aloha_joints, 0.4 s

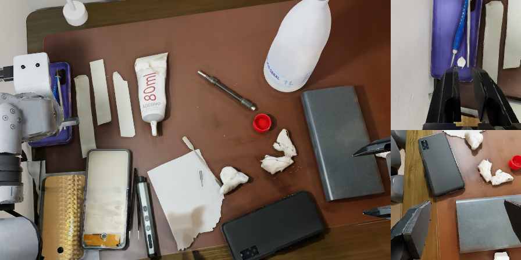R joints 25 -85 -9 1 43 -20 71, 170 -240 113, 12 69 -71, 99 -14 3, 79. L joints -75 46 -38 41 -86 76 37, 389 212 73, 39 10 -91, 0 -99 -11, 15. Camera 105 29 712, 31 -7 -95, -21 -98 0
[-1.317, 0.807, -0.656, 0.710, -1.503, 1.326, 0.649, 0.19, 0.431, -1.488, -0.149, 0.018, 0.745, -0.354, 1.234, 0.99]

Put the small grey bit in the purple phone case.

[-1.320, 0.814, -0.638, 0.700, -1.530, 1.343, 0.670, 0.17, 0.431, -1.488, -0.149, 0.018, 0.745, -0.354, 1.234, 1.00]
